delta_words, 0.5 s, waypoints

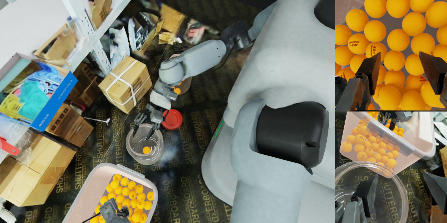R -113 732 210, -44 53 -72, -82 -57 8, 61. L -223 914 -79, -26 96 14, 83 14 55, 49. Camera 1009, 0 91 41, 100 0 0

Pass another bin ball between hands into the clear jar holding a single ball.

R down 1 tipaway 0 open 1 L right 23 down 16 away 11 tipaway 8 ccw 14 tipright 10 close 1
